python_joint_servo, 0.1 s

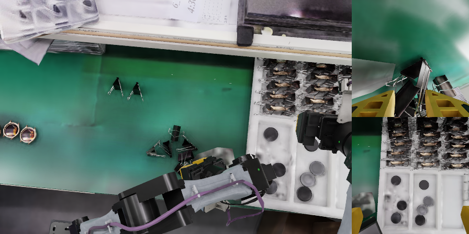R joints -13 77 99 -83 -6 -12, 277 -277 312, 51 -1 -86, 1 -100 2, 93. L joints -65 125 88 -79 -30 80, 204 -15 35, 29 56 -78, -52 78 36, 26. Camera 57 10 1046, 27 3 -96, 10 -100 0
right.servo_j([-0.232, 1.337, 1.727, -1.442, -0.107, -0.213])
right.gripper.move(0.093)
left.servo_j([-1.141, 2.189, 1.542, -1.384, -0.519, 1.404])
left.gripper.move(0.026)

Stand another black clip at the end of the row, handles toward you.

left.servo_j([-1.141, 2.181, 1.524, -1.394, -0.518, 1.403])
